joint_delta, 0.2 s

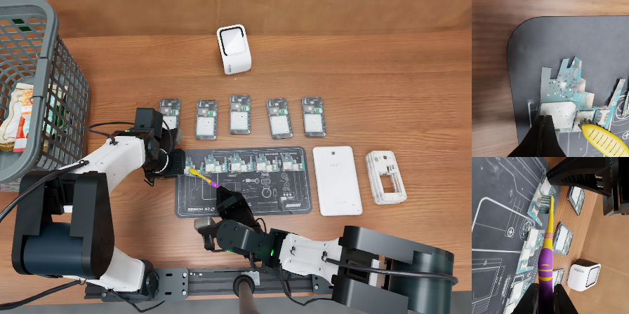R joints 72 100 26 36 38 -68, 213 63 71, 78 43 -45, 37 26 89, 11. L joints -3 102 50 -34 16 -6, 285 181 18, 5 -29 -96, 0 -96 29, 0. Camera 63 32 783, 32 -1 -95, -3 -100 0

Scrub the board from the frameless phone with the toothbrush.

R515485485479514520489 L497510499510494489500
